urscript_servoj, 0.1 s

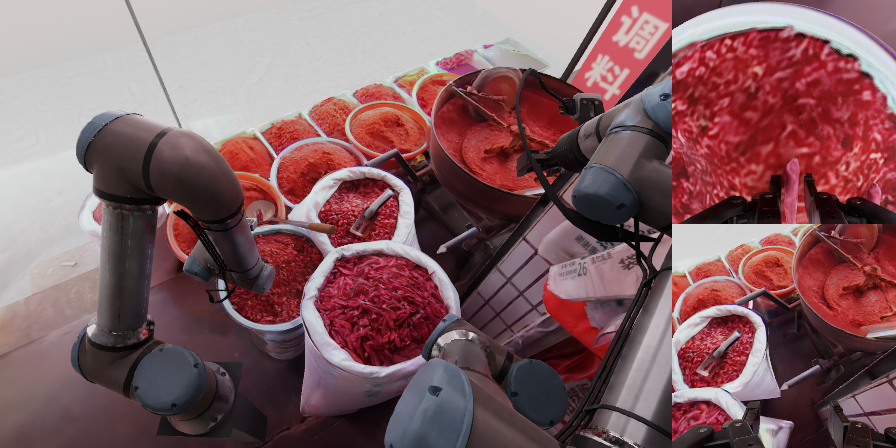R joints 54 -123 114 -100 -72 145, 396 -361 720, 43 6 -90, 6 -100 -4, 58. L joints 71 -51 139 -185 -98 15, 421 290 195, 7 -18 -98, 57 81 -11, 21. Camera -133 48 1297, 55 0 -84, 3 -100 3
servoj([0.9444, -2.1495, 1.9843, -1.7516, -1.2598, 2.5293]) # right
rq_move(85) # right
servoj([1.2314, -0.8890, 2.4238, -3.2247, -1.7144, 0.2664]) # left
rq_move(195) # left

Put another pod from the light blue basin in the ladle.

rq_move(86) # right
servoj([1.2316, -0.8900, 2.4225, -3.2197, -1.7145, 0.2666]) # left
rq_move(225) # left
